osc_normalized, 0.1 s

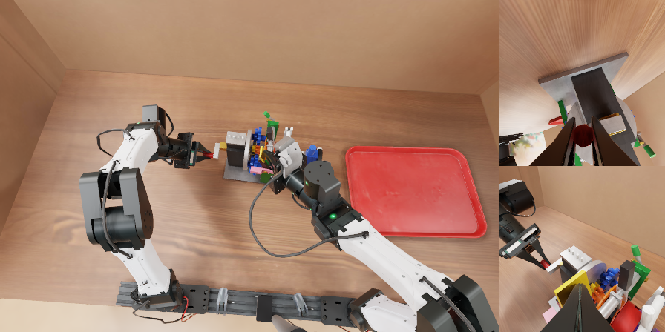R 351 24 223, 71 65 -27, 68 -73 1, 0. L 400 201 88, 21 -70 -68, 94 -4 33, 15. Camera 36 57 868, 40 1 -92, 7 -100 2

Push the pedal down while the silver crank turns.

[0.000, 0.000, 0.000, 0.000, 0.000, 0.000, 1.00, 0.048, -0.003, -0.033, 0.001, -0.016, -0.001, 0.79]
